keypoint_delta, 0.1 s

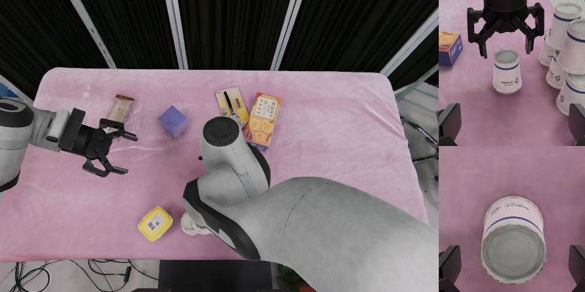R 8 768 205, 1 100 0, 1 0 -100, 85. L -233 647 229, 85 50 -14, -16 0 -99, 85. Camera 863, 1 93 37, 100 -1 0

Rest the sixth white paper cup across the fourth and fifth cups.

R499500502500500505499500496 L500500500499500495501500504
